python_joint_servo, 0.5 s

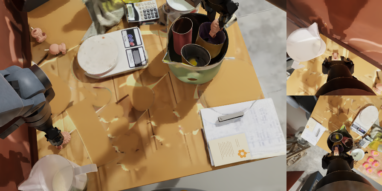R joints -112 -80 74 71 40 8 -73, 570 -87 194, 7 -10 -99, 68 73 -3, 25. L joints 90 72 -17 -120 73 -28 -20, 289 372 54, -14 15 -98, 70 72 1, 48. Camera 145 1 856, 32 14 -94, 5 -99 -13
right.servo_j([-1.961, -1.393, 1.289, 1.236, 0.695, 0.133, -1.270])
right.gripper.move(0.025)
left.servo_j([1.572, 1.262, -0.296, -2.101, 1.278, -0.493, -0.358])
left.gripper.move(0.048)

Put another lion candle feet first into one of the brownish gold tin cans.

right.servo_j([-2.059, -1.371, 1.300, 1.287, 0.606, 0.070, -1.184])
right.gripper.move(0.014)
left.servo_j([1.668, 1.229, -0.286, -2.102, 1.262, -0.444, -0.267])
left.gripper.move(0.040)
